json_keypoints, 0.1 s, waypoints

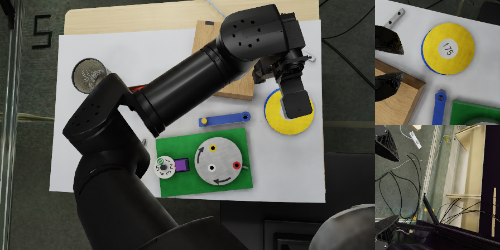R 486 -335 195, 79 22 -57, 27 -96 0, 92. L 349 141 89, 0 1 -100, -26 96 1, 31. Camera 147 216 865, 10 17 -98, 3 -99 -17
{"right": {"points": [391.1, -362.0, 263.6, 470.8, -281.1, 195.3, 501.2, -389.3, 195.1]}, "left": {"points": [348.8, 139.9, 208.7, 342.4, 165.5, 88.9, 356.0, 115.9, 88.6]}}

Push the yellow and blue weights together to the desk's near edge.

{"left": {"points": [350.6, 109.5, 194.6, 346.8, 135.1, 74.5, 353.7, 83.2, 74.6]}}
